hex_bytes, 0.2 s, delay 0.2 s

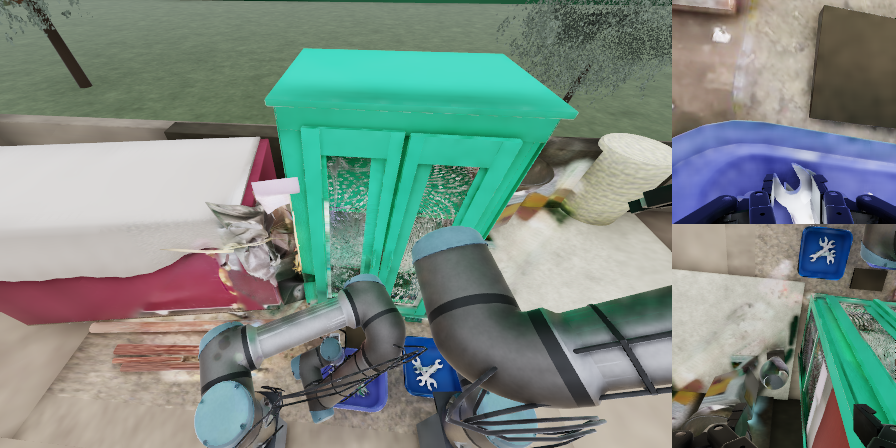R 592 331 351, 1 87 49, -100 2 -1, 88. L 19 1298 349, 13 99 11, 99 -13 3, 35. Camera 1327, 0 73 68, 100 0 0

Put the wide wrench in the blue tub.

80080080080080080000080F811765800800800FFF
